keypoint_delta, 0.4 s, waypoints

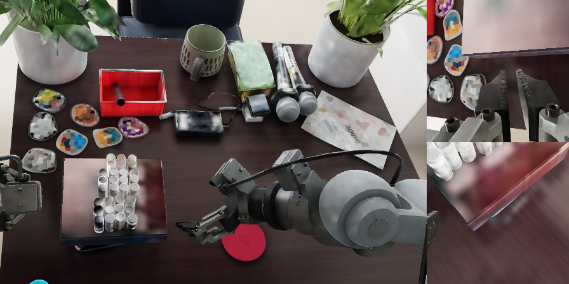R 102 706 391, -57 74 36, 54 1 84, 100. L -147 700 381, 33 77 54, 21 50 -84, 8. Camera 853, 15 79 59, 98 -19 0

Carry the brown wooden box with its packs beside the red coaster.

R472503492507506491500506495 L503500504491504498498512486
